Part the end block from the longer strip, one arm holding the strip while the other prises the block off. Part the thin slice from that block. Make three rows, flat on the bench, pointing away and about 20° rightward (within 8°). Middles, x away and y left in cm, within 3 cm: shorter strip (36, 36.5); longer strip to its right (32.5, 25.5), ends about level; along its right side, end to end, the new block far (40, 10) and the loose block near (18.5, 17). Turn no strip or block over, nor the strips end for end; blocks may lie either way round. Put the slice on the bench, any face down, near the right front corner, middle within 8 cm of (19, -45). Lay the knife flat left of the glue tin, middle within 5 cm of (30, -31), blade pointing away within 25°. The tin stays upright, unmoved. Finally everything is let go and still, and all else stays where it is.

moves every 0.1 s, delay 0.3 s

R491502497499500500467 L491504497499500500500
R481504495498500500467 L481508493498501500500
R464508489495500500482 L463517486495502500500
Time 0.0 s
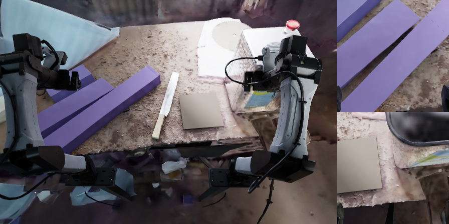C560 R580644362501588547600500498098 L401647363498590543600502499098

R452510484494502500500 L454523482493504500500
R444513479492504500500 L443529478492507499500
R442517475491507499500 L438534476490510498500
R444523478489510499500 L435537474489512498500
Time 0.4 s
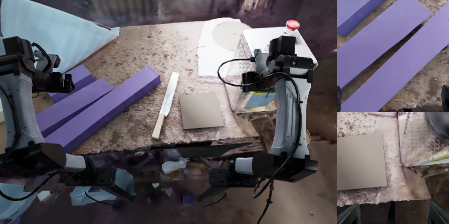C560 R572646361500589545600499502065 L391650360495591540600504504098

R446528482489512498500 L436538474490514497500
R449536491488515498500 L436536474490514497500
R450541496487516498500 L434534474491514498500
R452544502489517499500 L431530476492513500500
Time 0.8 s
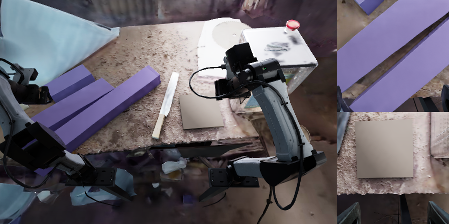C560 R549650355497592538600500507065 L367660351494595529600504504098

R451545507491517500500 L429529474492512501500
R450546510492515500500 L427529473491511501500
R449546511492514501500 L426531471491510501500
R447546511491513501500 L427533470490509500500
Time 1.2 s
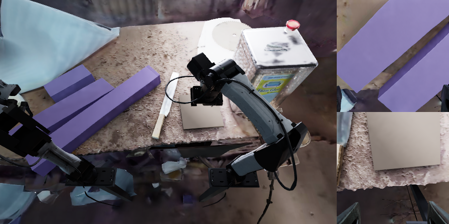C560 R530663354502597524600499499065 L344673342500598518600501497098

R444544510491512503500 L429533469489509499500
R442541510492511504500 L438533470489508500500
R442540509492511504500 L449534471489507500500
R447536507492510503500 L471535476491506496500
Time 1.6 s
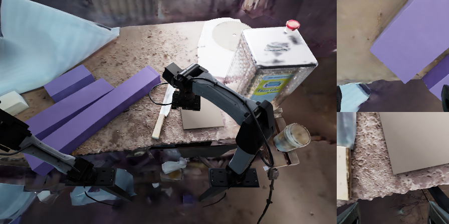C560 R514680358506599513599495489065 L316683334496599510600505491098

R452533505492509503500 L482536482493504494500
R465524501493507502500 L496540488495503492500
R475517498494506501500 L504544491496502491500
R487507496495504500500 L508544495497501493500
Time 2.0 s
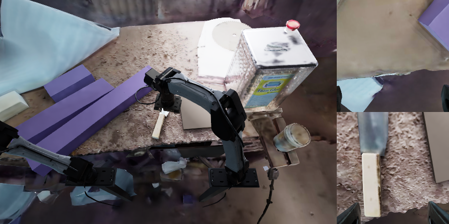C560 R496695362504600505598497481065 L296694327492600502599509486098

R494502495496503499500 L508544499499501496500
R499500494497502498500 L514529507
R502501493497501497500 L517508516
R503502492497500497500 L518487522502500506500
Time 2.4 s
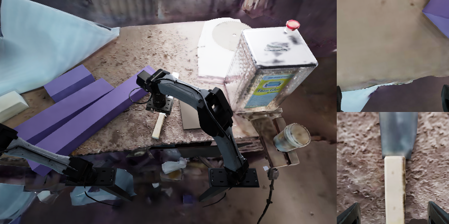C560 R488700364501600501597500476065 L296708325500600497599500484098

R503502492497500497500 L520477528503500507500
R503502493497500497500 L524480528503499505500
R502502495497500498500 L528488525502498502500
R502501497 L530493522501497500500
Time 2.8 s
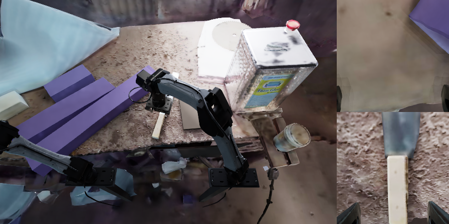C560 R487700364500600501597500475065 L303717327502600496598497483098

R501500498 L531494522501497499500
L529494520501497499500
L526493518501497499500
L518493511502497500500
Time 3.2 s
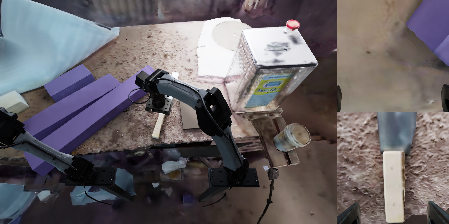C560 R488701362502600498597497475065 L311715336499600496598500482098

L511493505502497499500
L507493501
L506493501
L506493500
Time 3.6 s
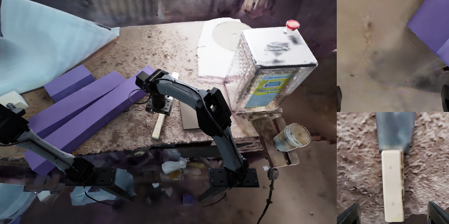C560 R488701362503600498597497475065 L317715341499600497598501482098

L506493500
L507493501
L507494501
L507496500
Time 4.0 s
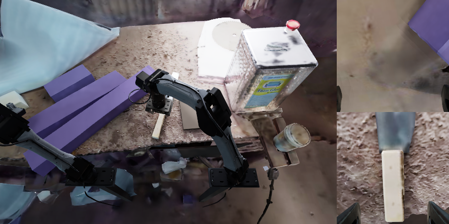C560 R488701362503600498597497475065 L317715341498600497599501483098

L506500499
L505502499
L503502499
L501501499
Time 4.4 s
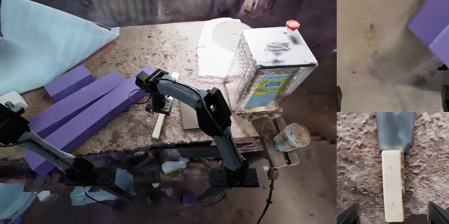C560 R488701362503600498597497475065 L317713342498600498599502484098

hold
hold
hold
hold
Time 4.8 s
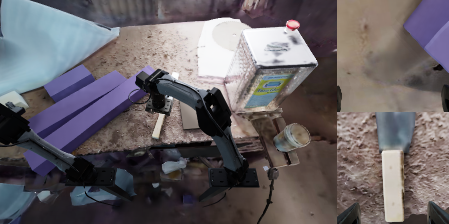C560 R488701362503600498597497475065 L319713341500600498599500484098

R500509501 L495494497
R500518502 L491487493
R501528502 L490473494
R503535501 L489464493
R502534501 L500459496499502500500
R502531502 L513458498498504498500
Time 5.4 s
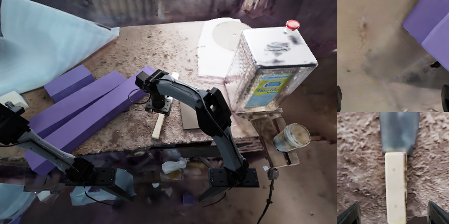C560 R487702363501600499597498475065 L318711341500600498599500484098

R502528501 L540469505498509496500
R503527501 L561475511498514496500
R503526500 L580482520499518496500
R504526500 L585487524499520496500
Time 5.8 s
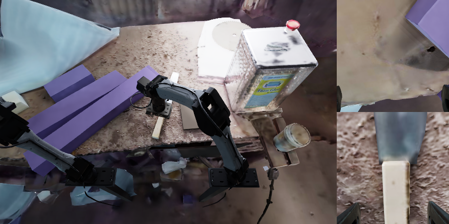C560 R487710363501600499597498475065 L318700340500600498599500484098

R505521499 L582494524500519496500
R505516499 L579499523500517496500
R505512499 L578504523500516496500
R506511498 L578506524501515497500
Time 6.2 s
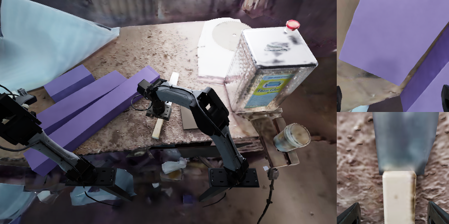C560 R487715363501600499597499475065 L344693347505600496593494464098

R507511497499500497500 L577509525502515497500
R507511497498500497500 L575510526502514497500
R506509498498500497500 L565510525502511497500
R504506499 L556511523502508497500
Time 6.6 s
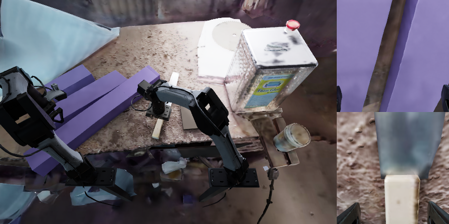C560 R486716363500600500597500475065 L372694354510599492582487444098

R503502499 L540509518503505498500
R502500499 L527507514503502499500
L513505510
L504504508
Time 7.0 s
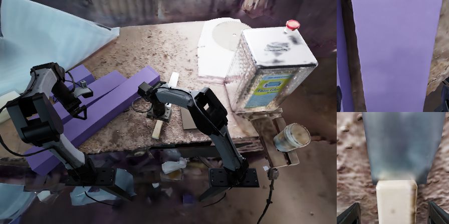C560 R487718363502600498597497475065 L396697360512599489570484430098

R501498501 L500503506
R501498501 L498503505
L498503505
L499503504
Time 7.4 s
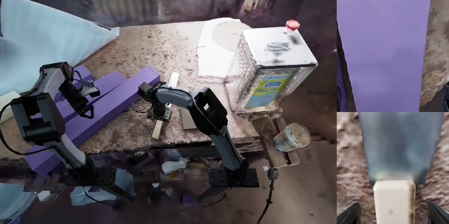C560 R488719362503600498597497475065 L401698362513599490569484429098

L499502504
L499502502
L499501502
hold
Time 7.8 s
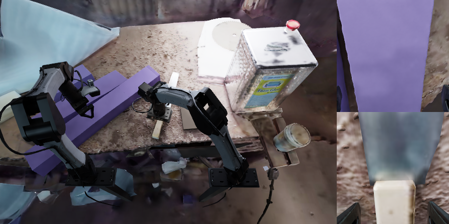C560 R488719362503600498597497475065 L401698363513599491569485430098

hold
hold
hold
hold
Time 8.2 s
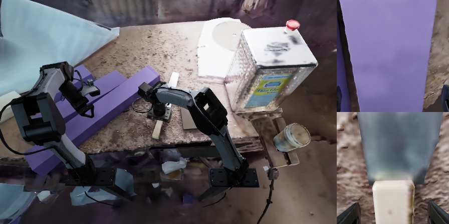C560 R488719362503600498597496475065 L401698364512599492570486430098

R499499500501500501460 L499505500498500499500
R499499500501500501460 L499510501
R499499501501500501460 L499516501
R499499501501500501469 L499519501
R499499501501500501469 L499519500
R499499501501500501469 L499518501
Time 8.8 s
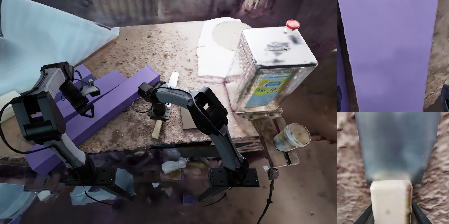C560 R488719362503600498597496475032 L401699364513599491569485430098

R499490501 L499513502
R499481501 L500510501500500499500
R506474497501501501490 L504506496499500498500
R513466494501502501490 L509505490
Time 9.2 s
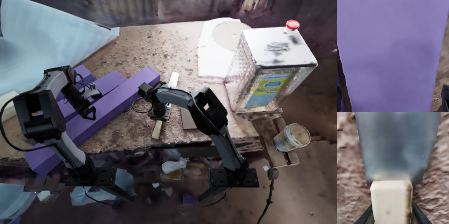C560 R488719362503600498597496475032 L401704363513599490569484430098

R526469489501504501490 L510504489
R537477484501506501490 L509501491
R543489483500508500490 L506500497503500502500
R540495486501509501490 L505503497505500503500
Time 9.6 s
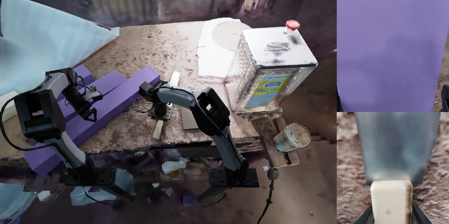C560 R490714361503600498597496475032 L402707362514598489570482430098

R524503494503507503490 L503507499506501504500
R512509500504505504490 L499510502506501506500
R501511505504504504490 L497506504505500505500
R496512508504503504490 L496503504504500505500
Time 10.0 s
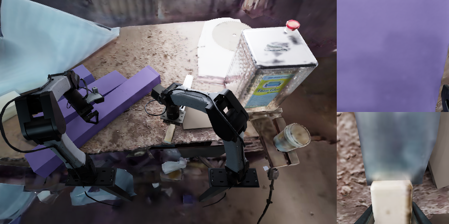C560 R506712353506600495595493470032 L403709360514599490570483431098

R495509508503503504490 L496501504503500504500
R497510506502502503490 L496500503503501504500
R498507504501502502490 L496499503503501504500
R498504503 L496499503503501504500
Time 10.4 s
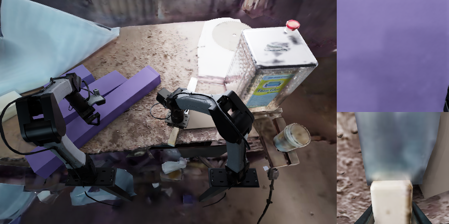C560 R509716352505600497595495468031 L404711360512599493570486430098

R498502502 L496499503502501503500
R498502502 L496499503502501503500
R498502502 L497499503
R498502502 L497499502
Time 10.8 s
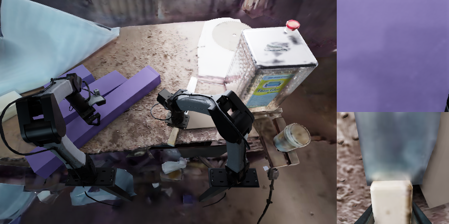C560 R508718353504600499595496468031 L404712360511599494570488430098

R499502501 L498499501
R499502501
hold
R499501499
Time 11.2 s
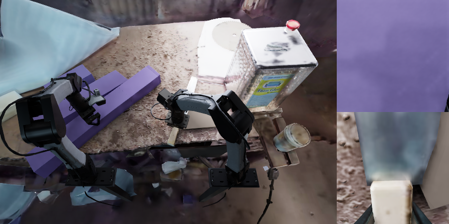C560 R508718353503600499595497468031 L403711361510599495570489430098

hold
hold
R500497499 L500500500500500500460
R501493499499499500490 L500500500500500500460
R502494498499497500490 L501500500500500499460
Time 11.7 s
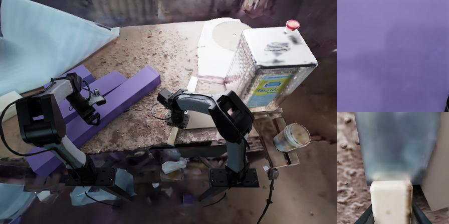C560 R508718353502600499594497467031 L403711361509599495570490430098

R504495498499494500490 L501500500500500499460
R504499498500494499490 L501499500500500499460
R503502498500495500490
R502501497500495500490
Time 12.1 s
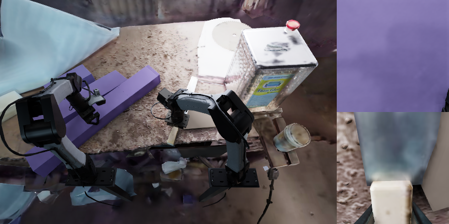C560 R508718354502600499594497467031 L403711361508600495570491429091

R502501497500495500490
R502501497500495500490
R502501497500495500490
R502501497500495500490
R502501497500495500490
R501500498500496500490
hold
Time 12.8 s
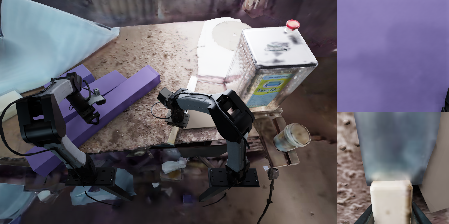C560 R509718354503600499595497468031 L403711361508600495570491429091

hold
hold
hold
R499500499500501500514
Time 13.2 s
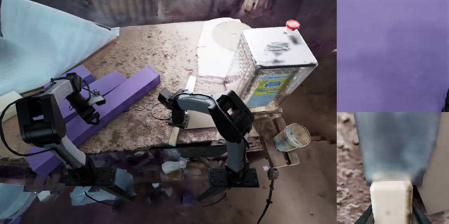C560 R509718353503600499596497471031 L403711361508600495570491429091

R500500499500501500511
R500500499500501500510
R500498501
R500498502
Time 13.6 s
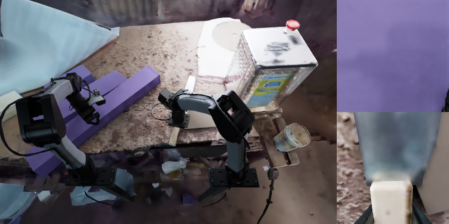C560 R509718353503600499596497472037 L403711361508600495570491429091

R500498502
R500491502 L504494495
R500485502 L508488491
R500478502 L508487483500503501490
R500473502 L509490476499506500490
R500467503 L507497469498508500490
R501464502 L506503464496510500490
